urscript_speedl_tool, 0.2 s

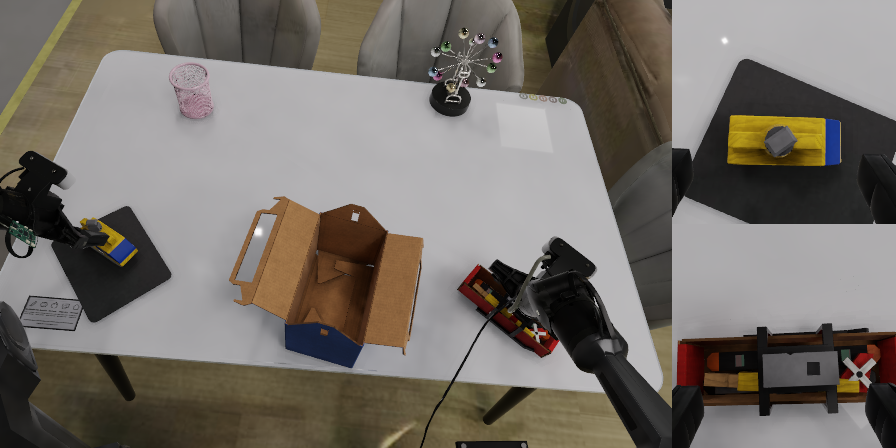R 387 699 283, 28 89 36, 72 5 -69, 84. L -381 694 390, 26 89 38, 84 -2 -54, 89. Camera 814, 8 86 51, 100 -9 0

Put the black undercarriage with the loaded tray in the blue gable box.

speedl(in_tool([-0.002, 0.002, 0.000, -0.01, 0.03, -0.03]), a=5) # right
rq_move(15) # right
speedl(in_tool([-0.002, 0.001, 0.001, 0.00, 0.00, 0.00]), a=5) # left
rq_move(0) # left
